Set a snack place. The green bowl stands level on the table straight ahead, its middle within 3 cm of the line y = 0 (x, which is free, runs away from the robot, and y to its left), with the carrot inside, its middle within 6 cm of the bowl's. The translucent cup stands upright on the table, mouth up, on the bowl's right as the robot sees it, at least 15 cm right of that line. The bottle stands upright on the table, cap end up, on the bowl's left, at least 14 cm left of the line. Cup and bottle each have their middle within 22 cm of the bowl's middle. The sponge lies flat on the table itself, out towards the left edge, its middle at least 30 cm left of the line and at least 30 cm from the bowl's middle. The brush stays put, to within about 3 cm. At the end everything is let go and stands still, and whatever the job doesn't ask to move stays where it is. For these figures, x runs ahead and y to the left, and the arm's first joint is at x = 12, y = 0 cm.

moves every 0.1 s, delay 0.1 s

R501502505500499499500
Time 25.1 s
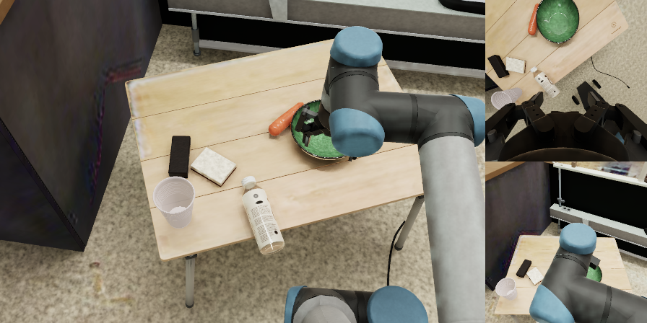C557 R545708392500600502593501462085

R503509518500495496500
R504520537499489491500
R504533555498484487500
R500545568498480483500
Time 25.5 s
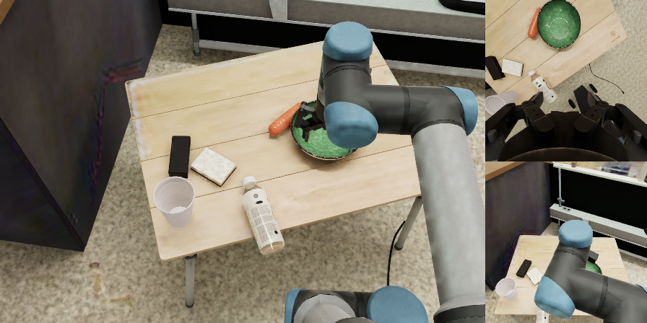C557 R547714403509600502596492472085

R493557575498477481500
R485567576498475479500
R478574572498475479500
R472577562499476479500
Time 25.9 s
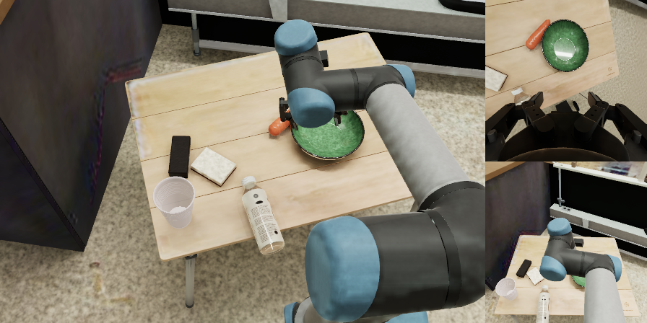C557 R544733427529596505596471497085

R469576550499478481500
R470569537499481483500
R476555525499485487500
R484535513499490491500
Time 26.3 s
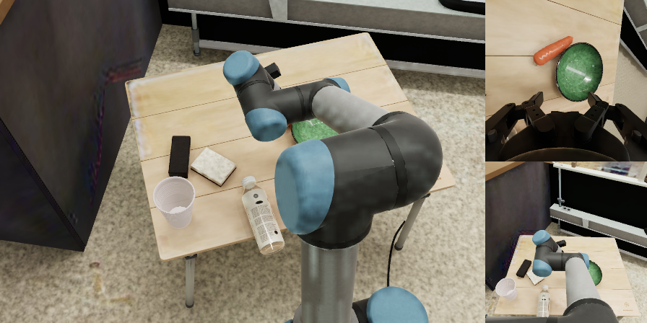C557 R534759445548587514584450521085

R493516504500496496500
R498505500
hold
hold
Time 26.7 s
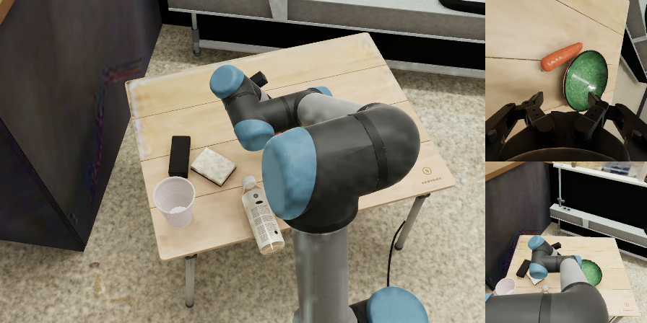C557 R531765448551584517580446526085

hold
hold
R503506500499500500460
R505511501499500500460
R508515502500500500460
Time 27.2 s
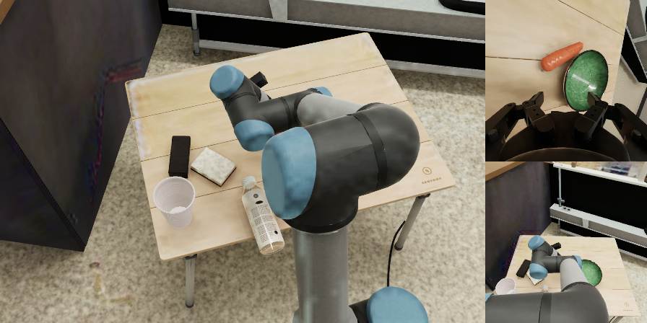C557 R531766448551584517580446526076

R509515502500500500474
R509514502500500500489
R509514502
R509514502
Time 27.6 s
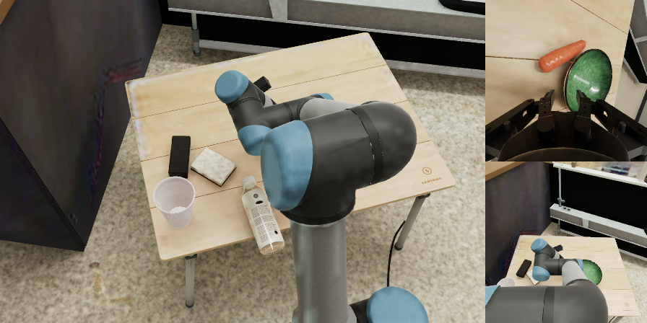C557 R533770448551584517580446526043

R510514502
R509513502
R508513501
R507510501
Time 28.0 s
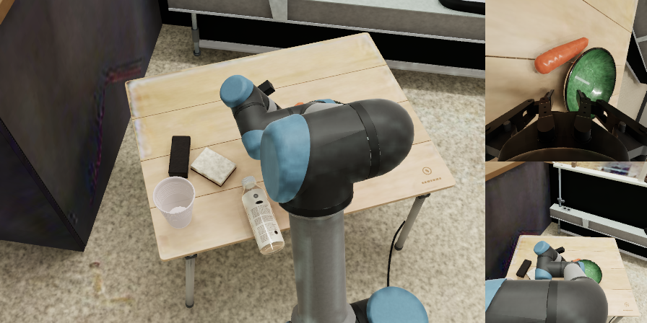C557 R536775449551584517580446527043

R506508501
R506507501
R504505500
R503503500
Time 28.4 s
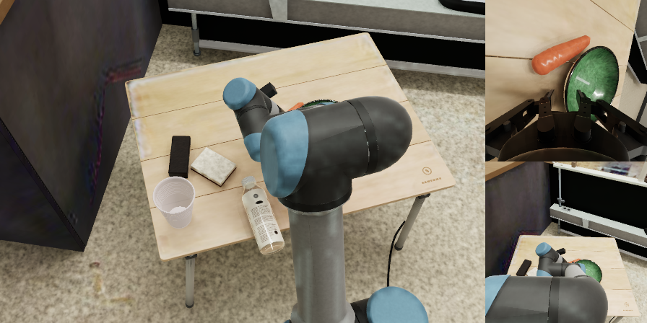C557 R538777450551584517580446527043

hold
hold
R502501500500500500460
R501502500500500500460
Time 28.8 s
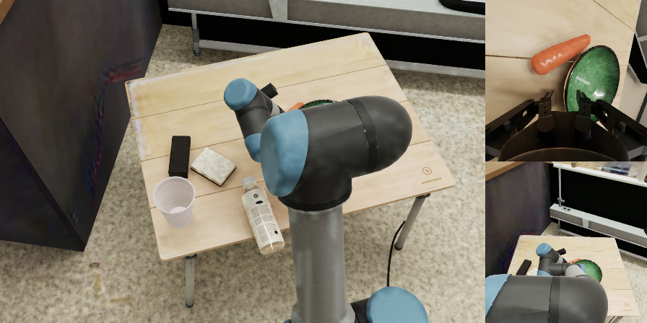C557 R538778450551584517580446527042

R501502500500500500460
R501501500500500500474
R500500500500500500489
R500500500500500500492
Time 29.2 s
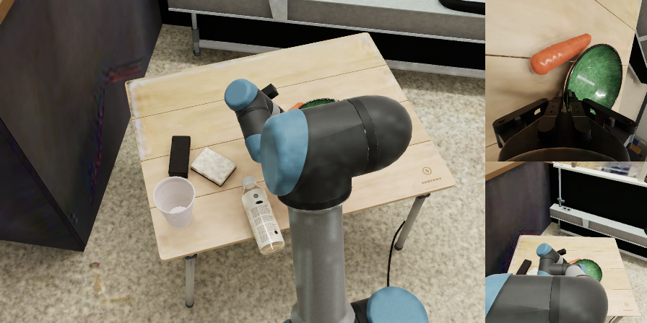C557 R538778449551584517580446527009

R500493501500500500492
R500487501500500500492
R500482501
R500481501
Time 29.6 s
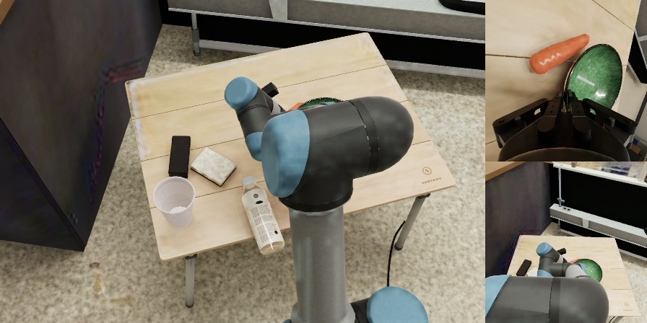C557 R538776449551584517580446527009

R500480501
R500486501
R500492501
R500496502
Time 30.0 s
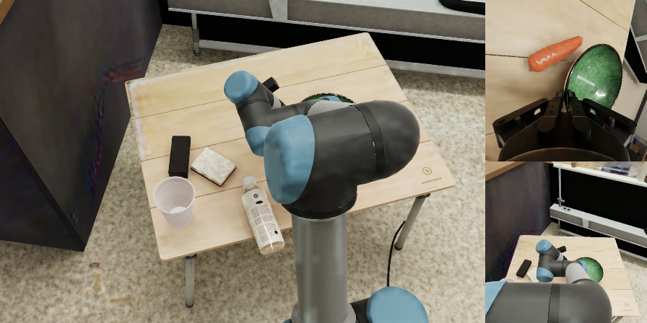C557 R538772449551584516580446527009

R500496502
R500496502
R500497501
hold
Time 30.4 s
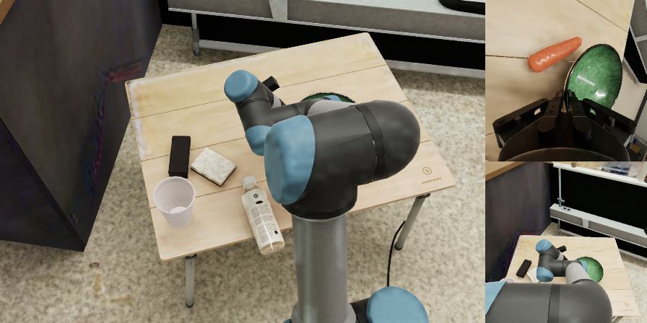C557 R538771449551584517580446527009

hold
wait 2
R494500498500507500492
R489501496500515500492
R485501494500521500492
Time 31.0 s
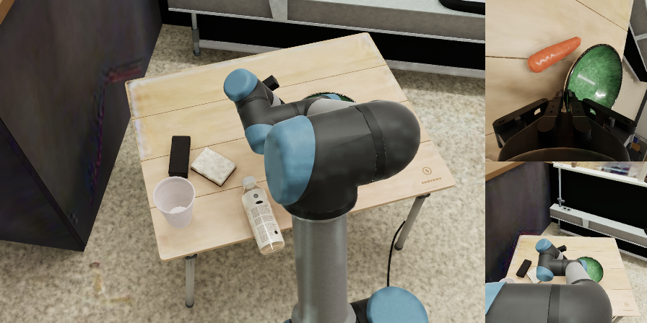C557 R538771449552584514581446523009

R484503494500521500492
R483503493500520500492
R483504493500520500492
R483504493499520500492
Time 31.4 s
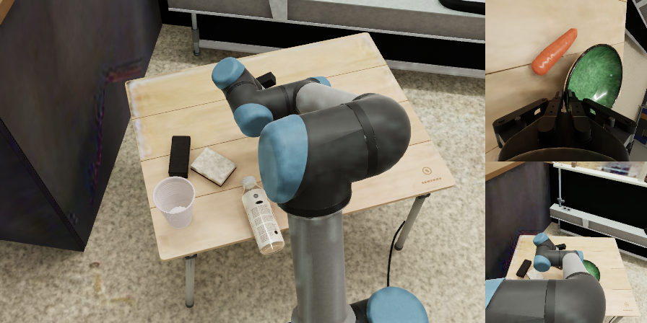C557 R532770447554584501584446501009

R483505493499520500492
R482505493499520500492
R483505492500521499492
R482504493500521499492
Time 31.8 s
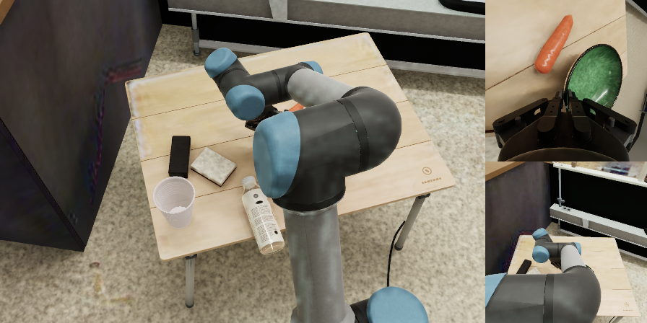C557 R527771445552584487582446480009

R482505492500521500492
R484506493499517500492
R487508494499514500492
R492513496499508500492
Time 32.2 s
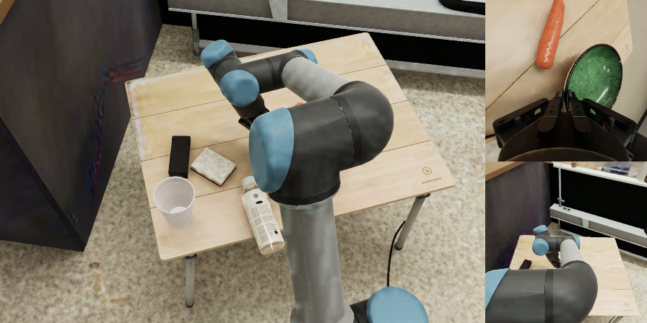C557 R522771443548584475574446460009

R495518497499505500492
R498517498
R499514498
R499511498
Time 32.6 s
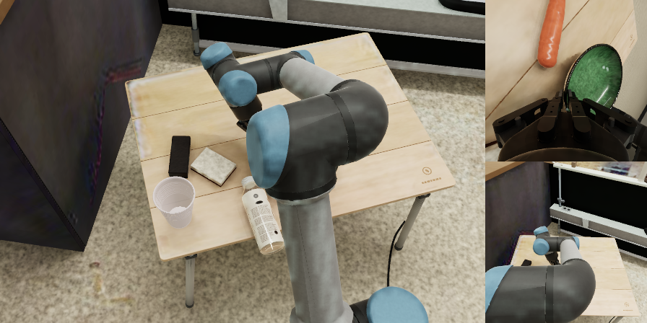C557 R520775443546584472572446456009

R499510498
R500507498
R500506498500500500530
R500506498500500500530
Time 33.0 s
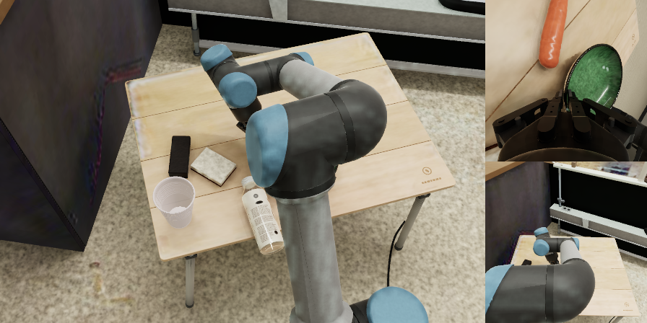C557 R520777443546584472572446456009

R499505498500500500530
R499503498499500500519
R497498499499500500507
R494493501
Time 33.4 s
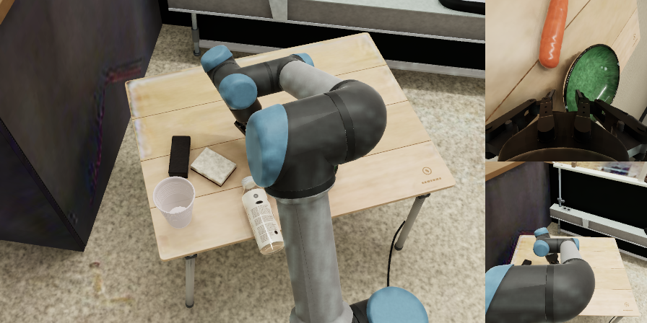C557 R520778443546584472572446456038

R492488504
R491487504
R492488504
R491488503500500500521
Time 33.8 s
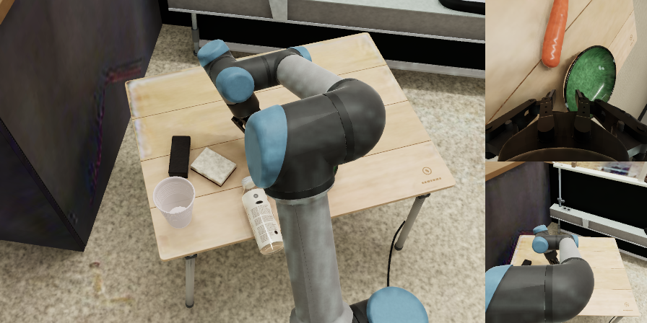C557 R518774444546584471572446456038

R491487504500500500521
R490486504500500500520
R491487504500500500508
R494492502
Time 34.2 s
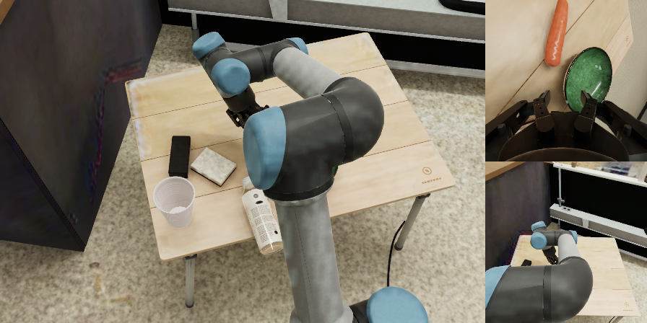C557 R515769446546584471571446456059

R496497501
R498501499
R498501499
R498501499
R498501499
hold
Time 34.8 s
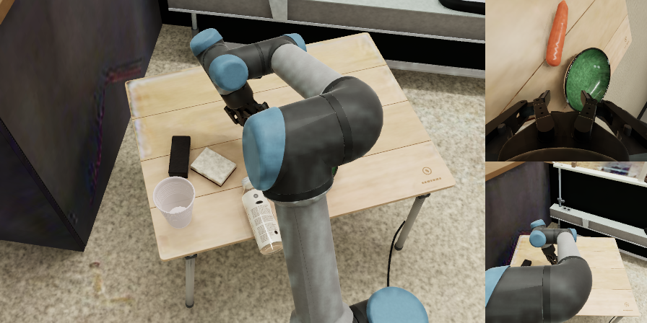C557 R514768446546584471571446456059

hold
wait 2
R502502502500501502500
R508504507498504509500
R516507516497509519500
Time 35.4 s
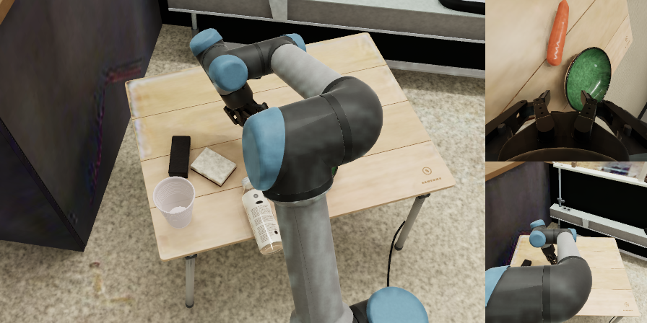C557 R514768446544585471572447456059

R524506526497512528500
R528502535500513533500
R531496541504512534500
R532491542507511531500
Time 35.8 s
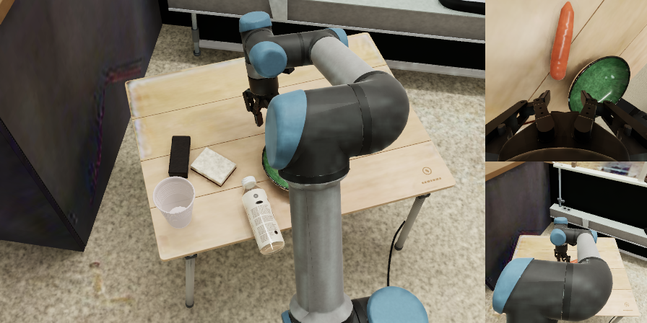C557 R522771456510593465579471446059

R529488537508508525500
R521489525506505516500
R511493512504502508500
R505496503
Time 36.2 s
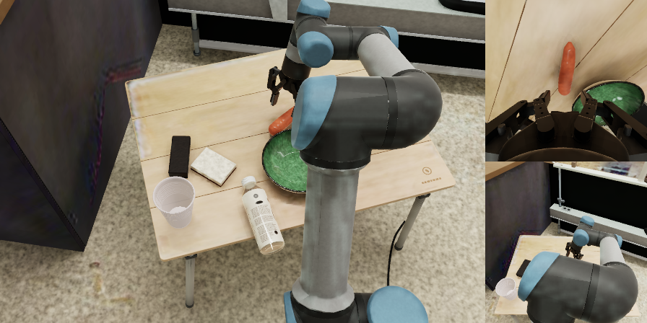C557 R530768467480594472578498438059

R502497501
R502497501
R502497501
R502497501
R502498500
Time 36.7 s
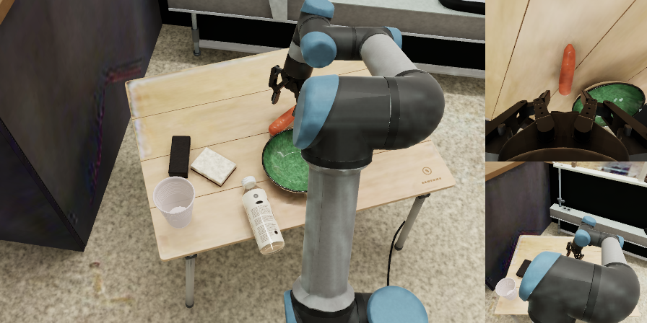C557 R531767468478594473578500438059

hold
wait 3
R500506501500502500500
R501512501500504500500
R501517501500505500500
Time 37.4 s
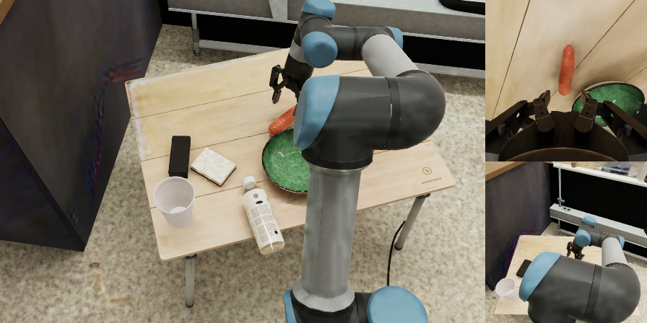C557 R531768468478594474577501436059

R501518501499505500500
R500518500499504500500
R500519500499503500500
R500520499
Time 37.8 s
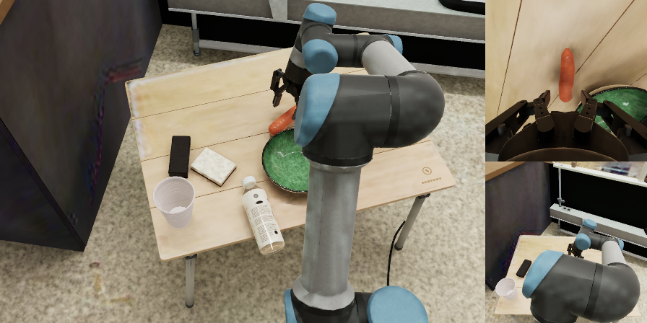C557 R531773468477594475574500432059

R500521499
R500521498
R500520499
R500517499
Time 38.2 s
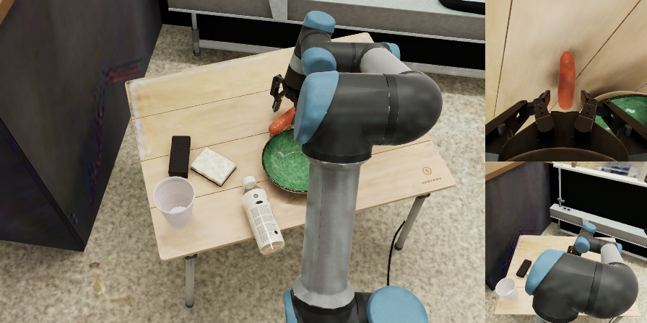C557 R531779468477594476573501432059

R500515499
R500510498
R500507498
R499503498499500500460
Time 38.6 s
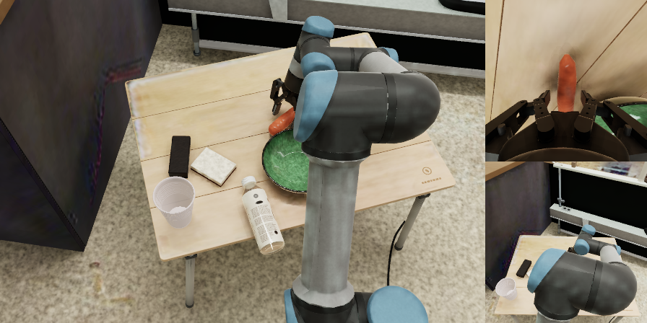C557 R531782469477594475573500432059

R499502499499500500460
R500501499499500500460
R500500499500500500460
R499500499500500500467
